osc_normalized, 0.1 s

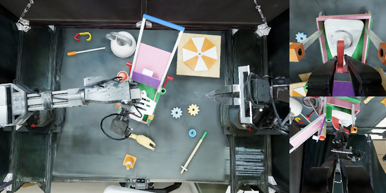R 57 -197 336, -1 85 -52, -100 -2 -1, 0. L 41 20 192, -12 -10 -99, 34 93 -14, 10. Camera 11 3 855, 8 -1 -100, 1 -100 2

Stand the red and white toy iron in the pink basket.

[0.000, 0.000, 0.000, 0.000, 0.000, 0.000, 1.00, 0.002, -0.002, -0.043, 0.000, 0.000, 0.000, 1.00]
